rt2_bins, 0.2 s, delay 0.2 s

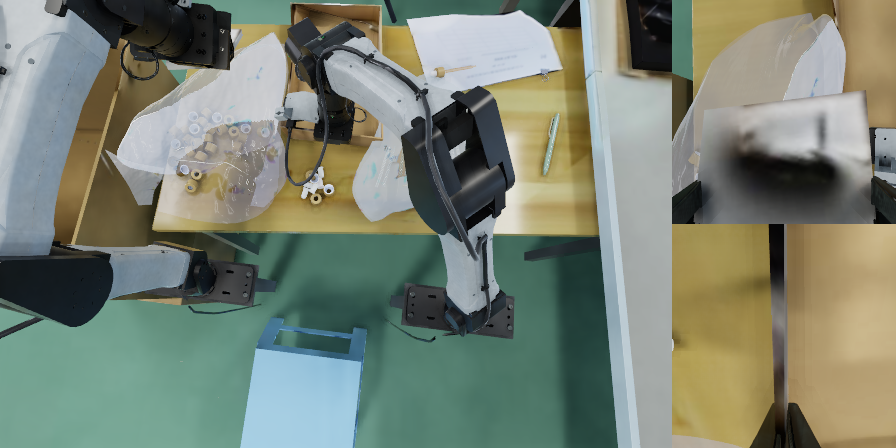R 316 25 43, 0 -2 -100, 100 -1 0, 4. L 325 221 260, 44 0 -90, 0 -100 0, 78. Camera 4 -13 715, 19 2 -98, 12 -99 0

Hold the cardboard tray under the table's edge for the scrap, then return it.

0 127 127 157 128 128 128 255 128 128 128 128 128 128 160
